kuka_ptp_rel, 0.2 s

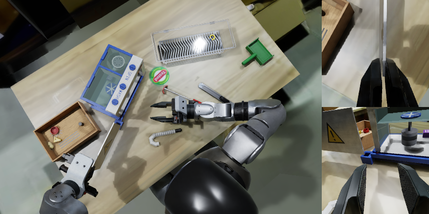R joints 9 -53 31 -27 42 -16 3, 234 -76 82, 76 64 -9, 63 -76 -16, 35. L joints -59 82 -34 -18 -27 54 -78, 259 172 129, 10 -41 -91, -96 -27 2, 3. Camera 149 -13 835, 10 -12 -99, -76 -65 0

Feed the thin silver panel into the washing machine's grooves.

R: GRIP(36.0)
L: PTP_REL {A1 -1.44, A2 -0.06, A3 -1.46, A4 0.17, A5 -0.31, A6 0.25, A7 0.44}
L: GRIP(0.0)
